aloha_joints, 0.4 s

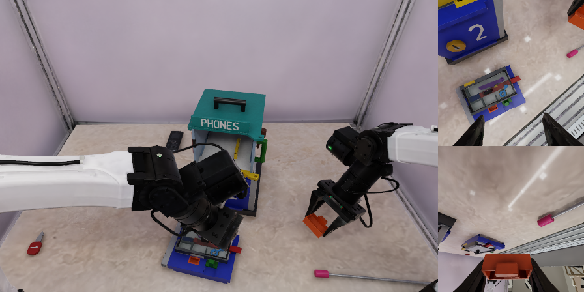R joints 22 87 59 -61 -31 80, 205 -224 105, -19 48 -86, -86 -51 -9, 50. L joints -73 100 85 -50 -14 -34, 160 10 168, 34 -32 -88, -60 -79 6, 68. Camera -174 19 664, 76 -2 -65, -2 -100 0
[-1.276, 1.742, 1.489, -0.877, -0.242, -0.591, 0.73, 0.391, 1.524, 1.029, -1.061, -0.534, 1.397, 0.53]

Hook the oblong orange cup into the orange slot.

[-1.359, 1.704, 1.516, -0.780, -0.313, -0.478, 0.73, 0.505, 1.473, 1.068, -1.068, -0.726, 1.550, 0.10]
